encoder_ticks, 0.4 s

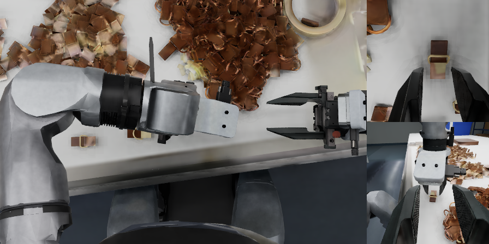R joints -23 -60 57 23 76 -47 82, 187 -116 106, 2 100 4, 100 -2 -2, 32. L joints -88 25 -89 -13 -63 80 -13, 193 23 13, -1 3 -100, -99 17 1, 28. Camera 133 -6 715, 8 3 -100, -1 -100 -3
1790,1361,2693,2310,2917,1509,2985,32,1051,2327,1041,1897,1328,2959,1898,28

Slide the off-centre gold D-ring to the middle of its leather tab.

1786,1358,2700,2308,2914,1507,2976,33,1029,2339,1041,1890,1301,2965,1911,29
